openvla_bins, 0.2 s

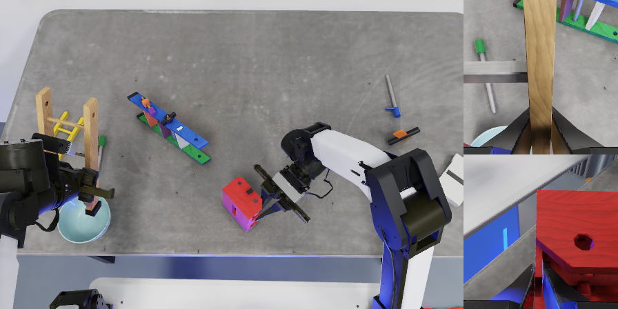R 58 139 787, -67 71 21, -64 -70 32, 5. L -272 40 680, 15 -16 98, 97 23 -11, 12. Camera 839, 0 -41 -91

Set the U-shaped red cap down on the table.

128 128 128 128 129 128 0 128 128 128 128 128 128 0
